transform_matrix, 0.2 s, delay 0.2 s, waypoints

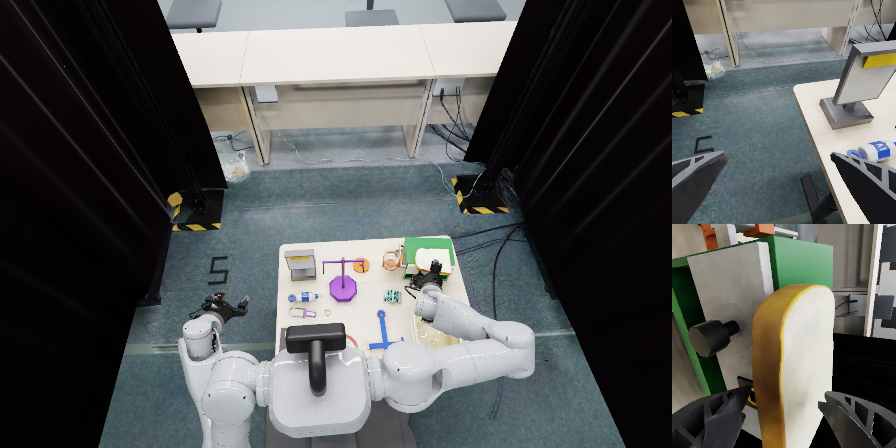R 451 -441 161, 81 -31 -50, 47 -18 87, 56. L 353 315 227, 77 -19 -61, -23 -97 1, 79. Camera -155 -43 1414, 56 -1 -83, -5 -100 -2
right matrix: 0.358 0.468 0.808 0.451 0.934 -0.176 -0.312 -0.441 -0.004 0.866 -0.500 0.161; gripper: 0.056
left matrix: 0.594 -0.229 0.771 0.353 -0.135 -0.973 -0.185 0.315 0.793 0.006 -0.609 0.227; gripper: 0.079

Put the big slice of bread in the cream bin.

right matrix: 0.356 0.466 0.810 0.452 0.934 -0.176 -0.310 -0.441 -0.002 0.867 -0.498 0.162; gripper: 0.000
